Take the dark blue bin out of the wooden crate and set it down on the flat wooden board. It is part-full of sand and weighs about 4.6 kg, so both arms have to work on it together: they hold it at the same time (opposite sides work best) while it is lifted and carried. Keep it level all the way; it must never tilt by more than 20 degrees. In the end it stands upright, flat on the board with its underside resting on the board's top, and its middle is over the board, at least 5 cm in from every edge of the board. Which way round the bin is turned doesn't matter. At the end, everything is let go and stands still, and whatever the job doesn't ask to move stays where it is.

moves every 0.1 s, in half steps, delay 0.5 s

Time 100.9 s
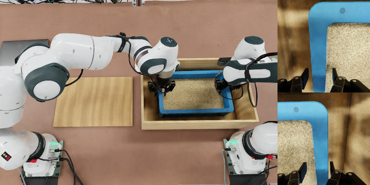C570 R618744338503597475600497502052e634592275 L530744336499596473600502503052e426631317

R506498500 L496504500
R506498500 L496502500
R506498500 L496498500
R506498500 L496496500
R506498500 L496494500
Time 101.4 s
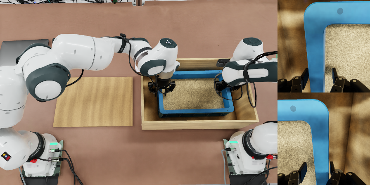C570 R618745338503597475600497502052e634592277 L531745337501596474600500502052e426632318

R506498500 L496494500
R504498500 L496494500
R504498500 L496494500
R504498500 L496496498
R504498500 L498496498
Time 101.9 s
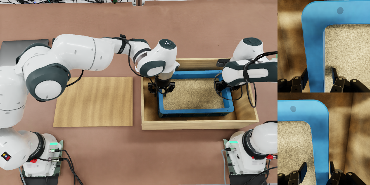C570 R618745338503597475600497502052e634592277 L530746337501597474600499501052e426632318

L500498496
hold
hold
hold
R500498498502502500460 L502500498498498500460
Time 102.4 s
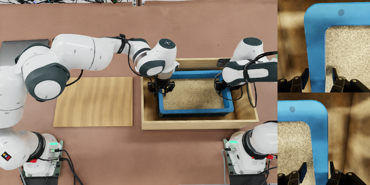C570 R619745338504597475600497503052e634592277 L530745337501597474600499501052e426631318

R500498498502502500460 L502500498498498500460
R500498498500502500460 L502500498498498500460
R496498498500500500467 L502500498498498500466
R484500496500500502478 L500500498498498502478
R484500496500500502478 L500500498498498502478
